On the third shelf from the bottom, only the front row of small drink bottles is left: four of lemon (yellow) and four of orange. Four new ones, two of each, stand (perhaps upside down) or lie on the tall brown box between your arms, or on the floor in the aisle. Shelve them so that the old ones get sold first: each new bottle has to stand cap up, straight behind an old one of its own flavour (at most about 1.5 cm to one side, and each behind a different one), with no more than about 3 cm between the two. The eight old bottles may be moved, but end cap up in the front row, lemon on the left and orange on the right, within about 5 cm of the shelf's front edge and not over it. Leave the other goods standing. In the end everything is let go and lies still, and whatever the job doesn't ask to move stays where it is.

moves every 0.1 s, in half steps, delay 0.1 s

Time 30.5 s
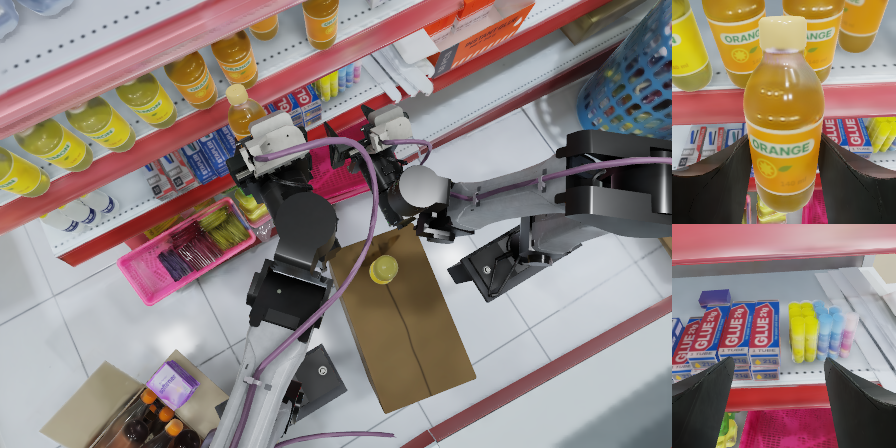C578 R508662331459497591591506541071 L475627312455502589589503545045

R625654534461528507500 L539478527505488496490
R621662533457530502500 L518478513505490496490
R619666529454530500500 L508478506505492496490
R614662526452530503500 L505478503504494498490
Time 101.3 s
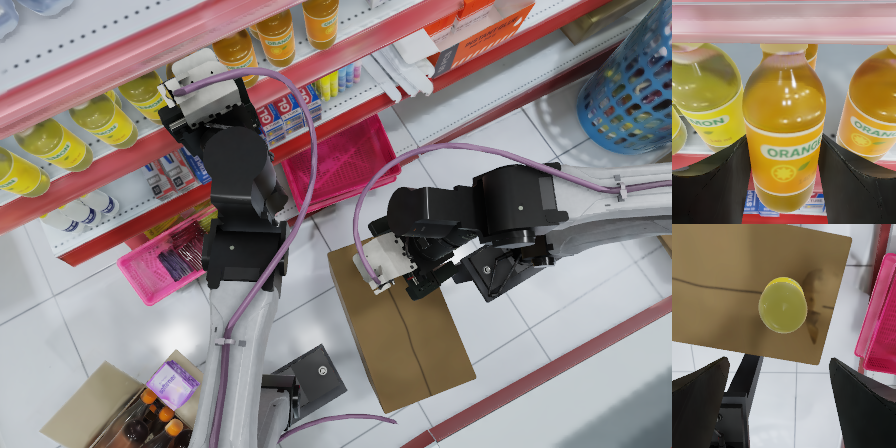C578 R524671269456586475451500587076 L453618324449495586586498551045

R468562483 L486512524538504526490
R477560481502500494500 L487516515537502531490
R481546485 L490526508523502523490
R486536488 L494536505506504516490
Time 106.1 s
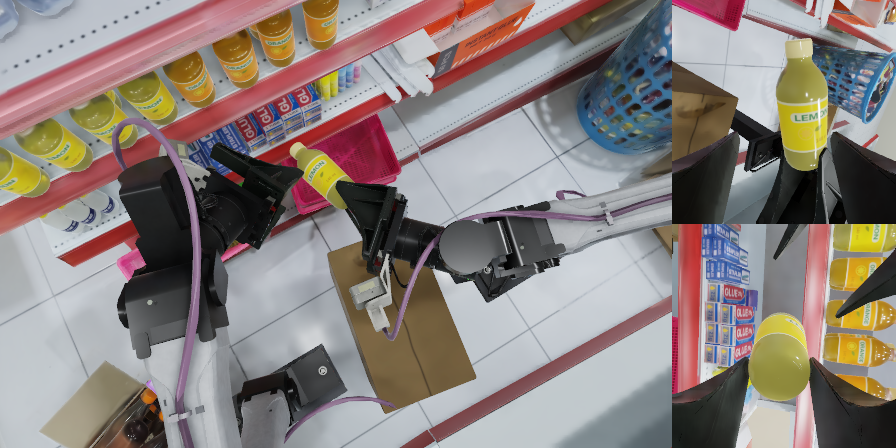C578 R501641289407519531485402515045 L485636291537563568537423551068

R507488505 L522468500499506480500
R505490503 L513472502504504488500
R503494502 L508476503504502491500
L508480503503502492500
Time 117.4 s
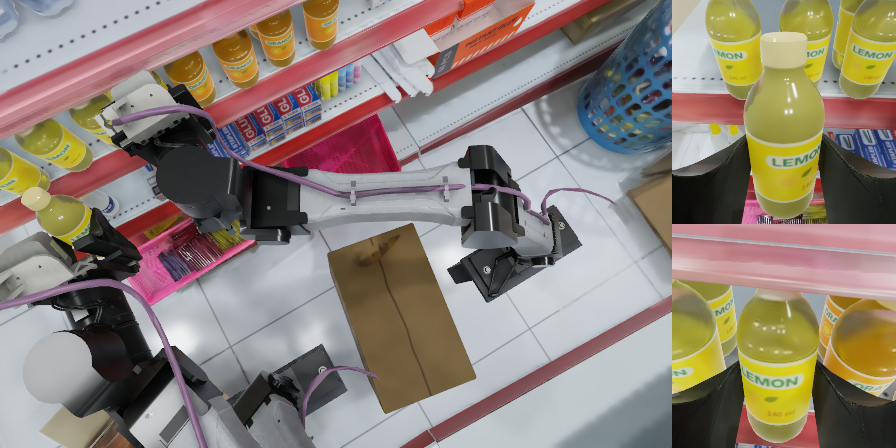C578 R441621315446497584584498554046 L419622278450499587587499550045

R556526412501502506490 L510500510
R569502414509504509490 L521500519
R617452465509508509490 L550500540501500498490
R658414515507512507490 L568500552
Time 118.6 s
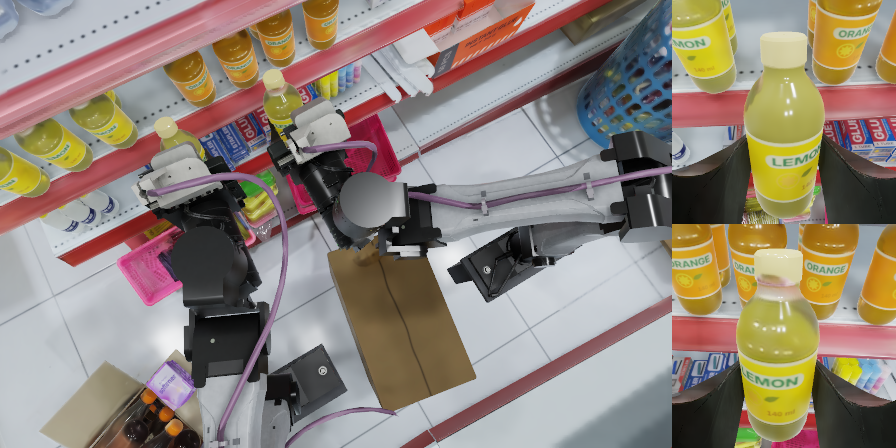C578 R483627315451494587587495549046 L450627300455506589589501545045

R522466500501498508490 L484470501507488500490
R522466500501500508490 L491472503507492500490
R522466500501500508490 L494472505506496502490
R523466502501500508490 L494472505507496500490
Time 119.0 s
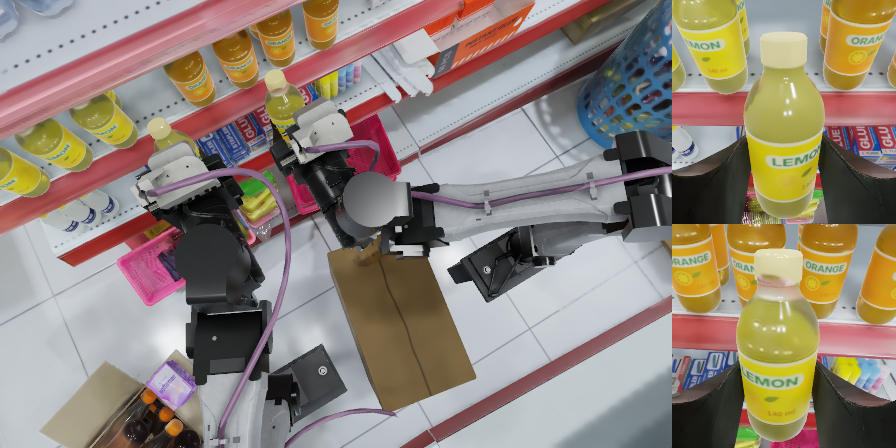C578 R484626315450493587587496549046 L449625300451505587587501549045

R519470501501500508490 L497476505506498502490
R512482501 L498486503
R504496501 L499496502
R500506500
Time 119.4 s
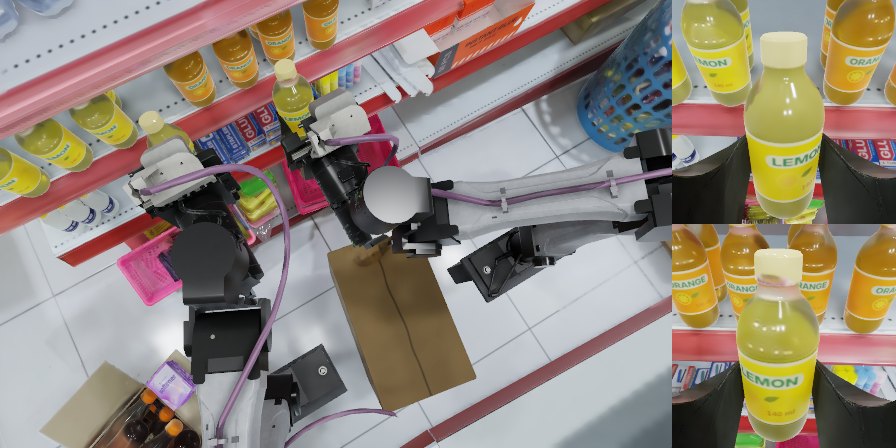C578 R486622315451491587587499549046 L448623300450503587587500550045

R498504499
hold
hold
L495498511498500499490
L490498522
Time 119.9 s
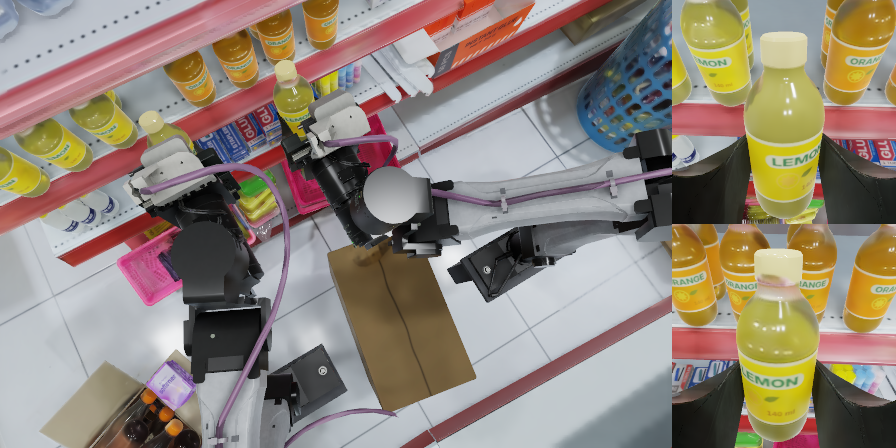C578 R486622315451491587587498549046 L448623301450503587587500550045

L477492543497500498490
L467490558495502497490
L464478562
L470472557
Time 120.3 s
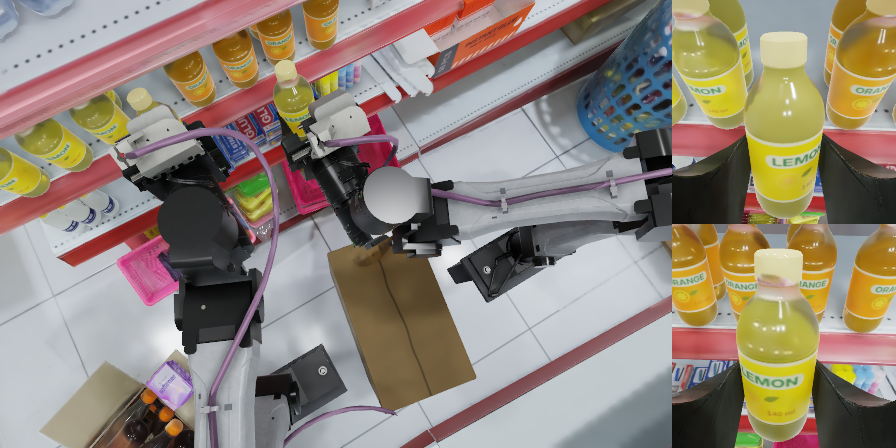C578 R486622315451491587587498549046 L443620309448505585585501552045

L477474550511506505490
L478480546520506509490
L483500535527504517490
L487508522534504524490
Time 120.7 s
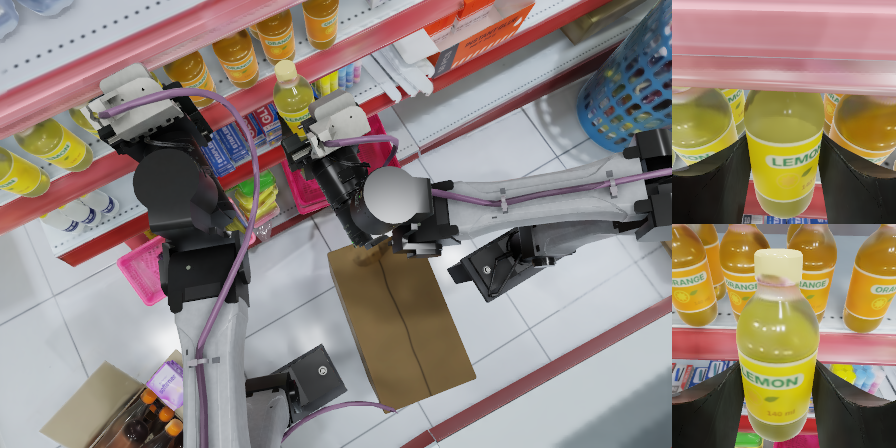C578 R486622315451491587587498549046 L439616318449493585586498551045

L489514512533504526490
L489520509529504525490
L491528509515504518490
L493536507500504510490
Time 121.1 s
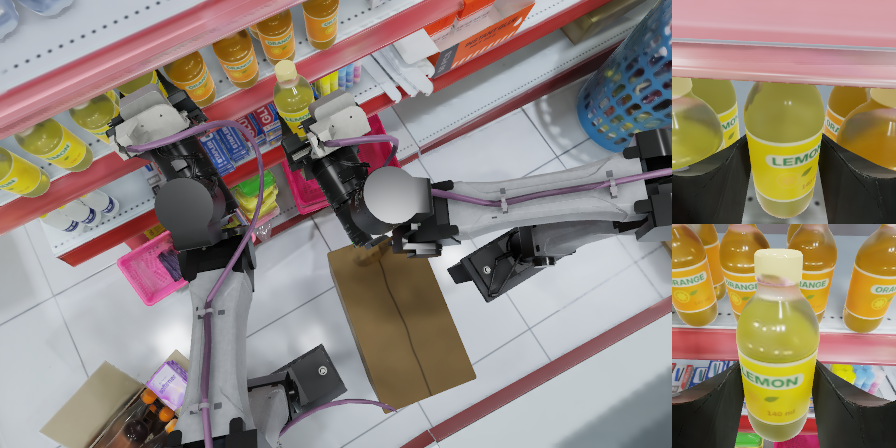C578 R486622315451491587587498549046 L437615322451467580586496551045

L498534503494504505490
L499534502492504504490
L500534500491504503490
L501534498492504501490
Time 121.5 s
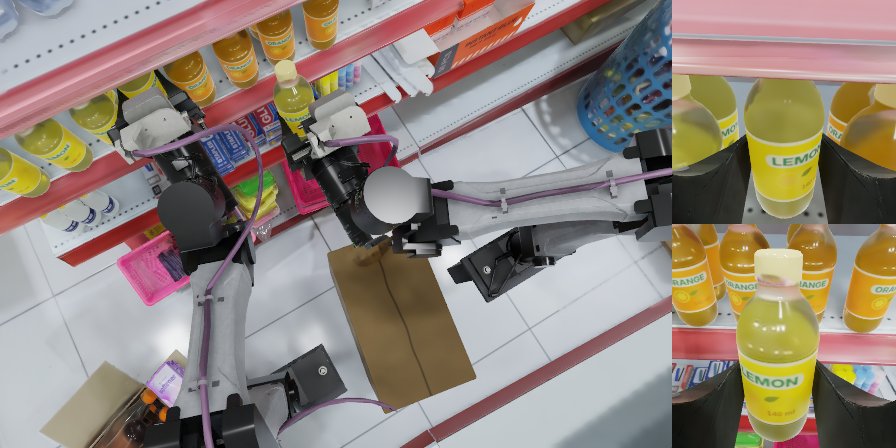C578 R486622315451491587587498549046 L437615322451465580586497551045

L501534498492504501490
L501534498490504500490
L500530500490504500490
L500520500494502501490
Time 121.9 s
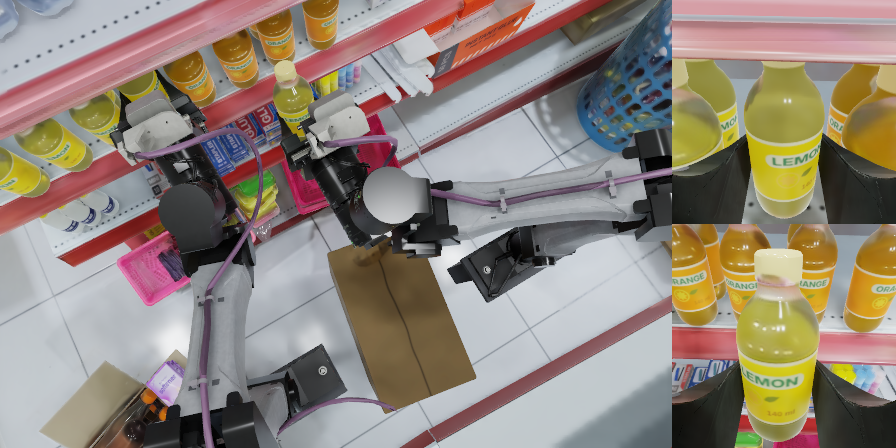C578 R486622315451491587587498549046 L437618322452467582587499550045

L500512500
L500506500
hold
hold
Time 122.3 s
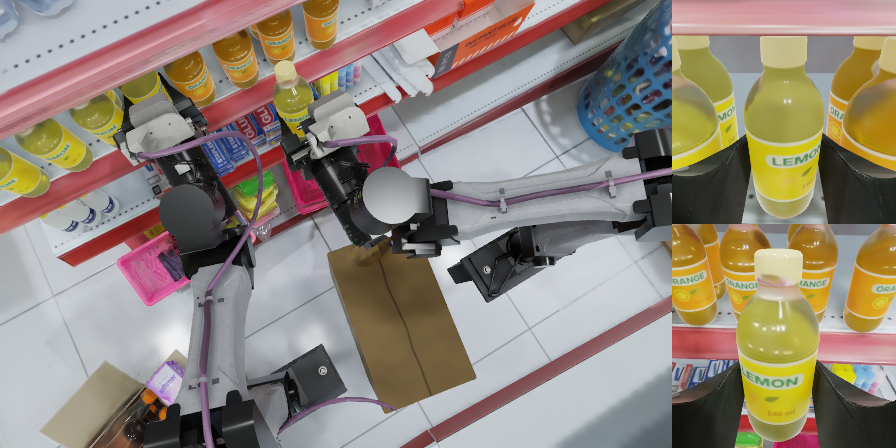C578 R486622315451491587587498549046 L437619322453468582587500550045

L498502499500500500514
L498502499498500499508
L498502499498500499506
L500506500
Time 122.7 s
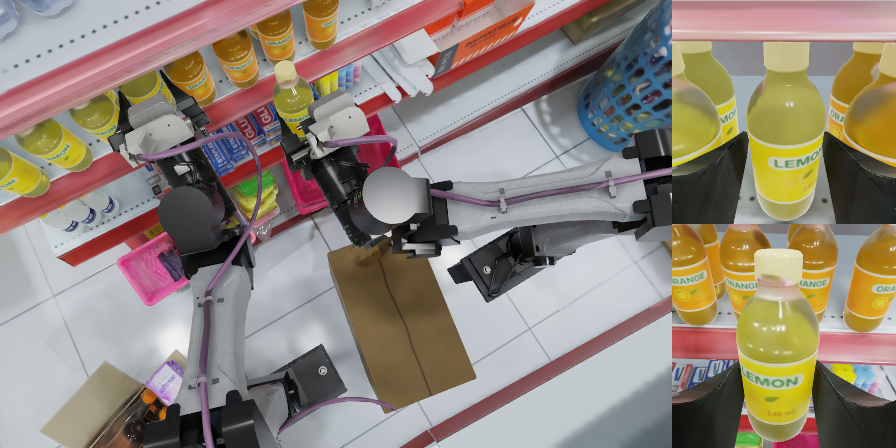C578 R486622315451491587587498549046 L437618322453466582587500549053

L500506500
L500504500
hold
L505500489
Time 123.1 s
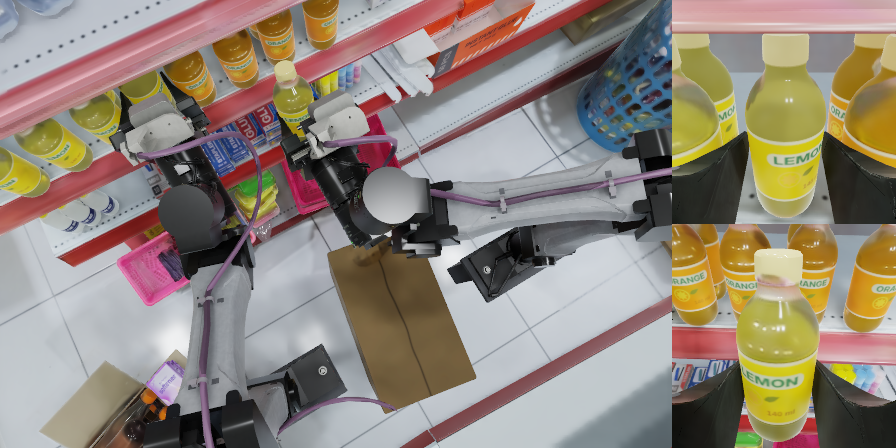C578 R486622315451491587587498549046 L437620322453468582587500549053

L513502478
L525508457497500498500
L534518444495500497500
L533514450
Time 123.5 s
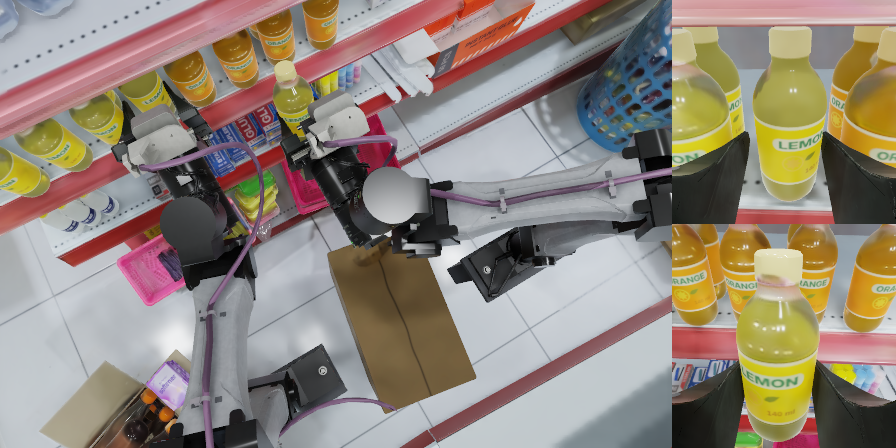C578 R486622315451491587587498549046 L439620316454469583587500548053

L524512463
L510516482495496497500
L503520492494496498500
L495514507496496499473
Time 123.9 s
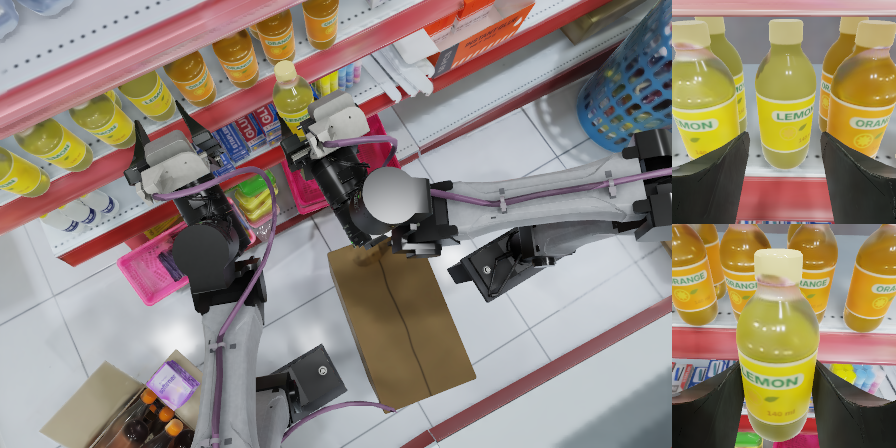C578 R486622315451491587587498549046 L442620312454469583588500548053

L490514518496496499473
L483514532497496498485
L478508546
L473494549
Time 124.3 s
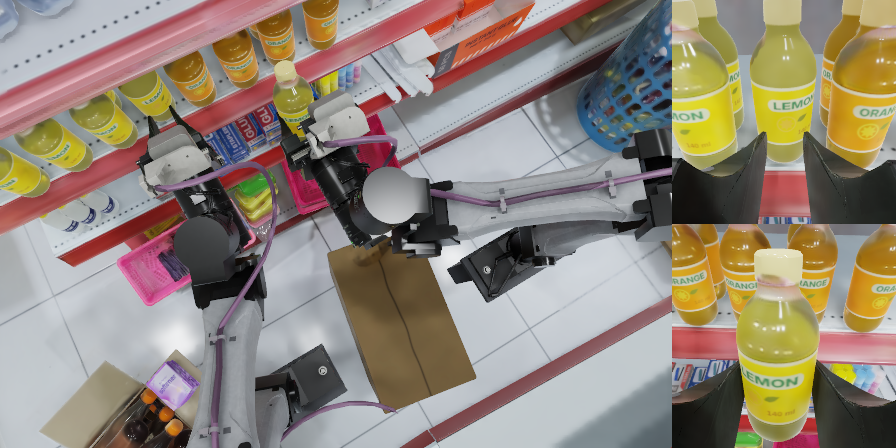C578 R486622315451491587587498549046 L441624315453473584587501549026

L471486548
L476488544
L481488541
L488488528
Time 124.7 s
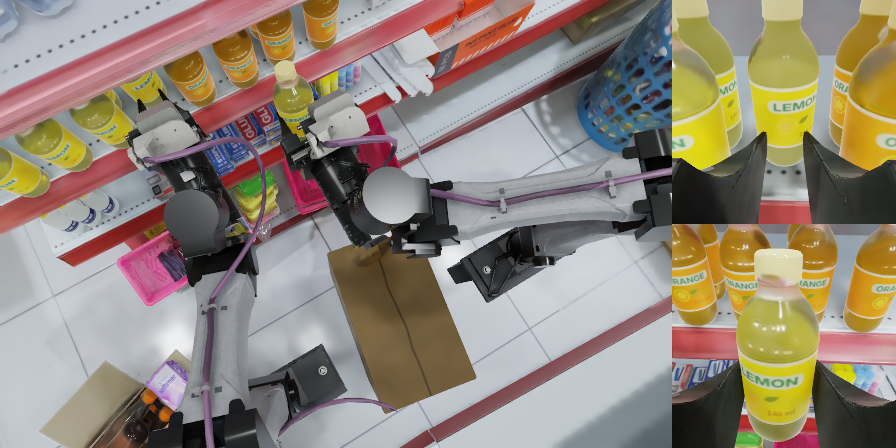C578 R486622315451491587587498549046 L437624321452473583586501551026

L495488518
L498488513
L498488513
L498488513
L499488512
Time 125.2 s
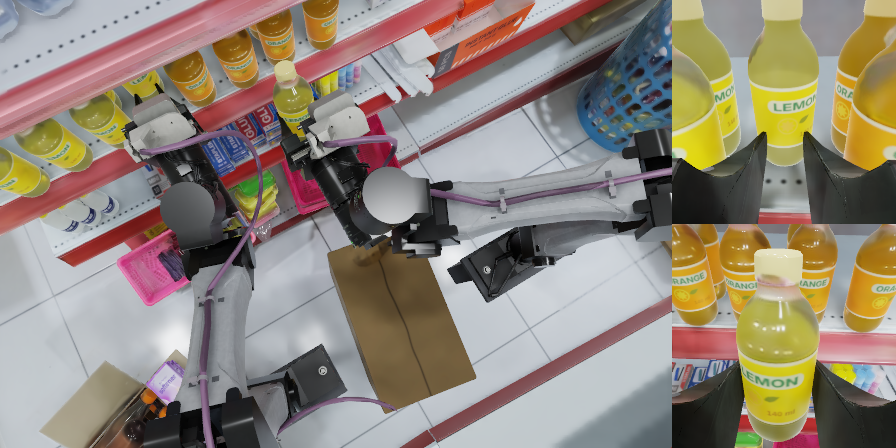C578 R486622315451491587587498549046 L436624323452473583586501550026

L499490509
L499492504
L500494503
hold
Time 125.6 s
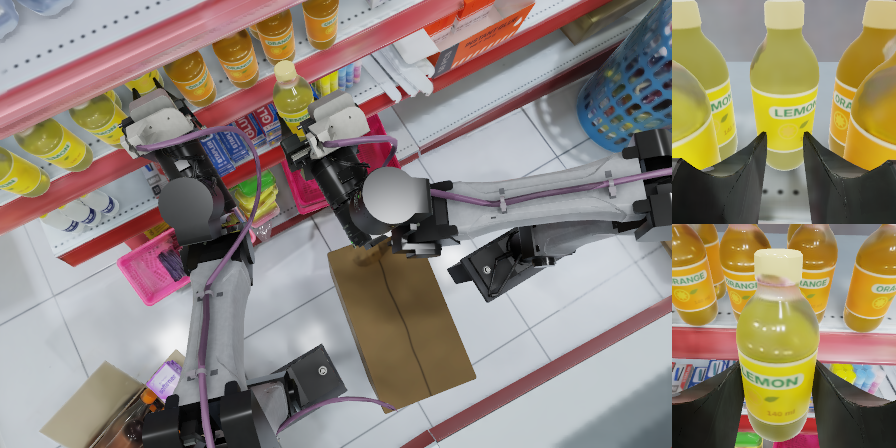C578 R486622315451491587587498549046 L436622324452471583587500550026

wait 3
L509502484
L518502471
R486500495 L540502428
R472500488498498499490 L559506390
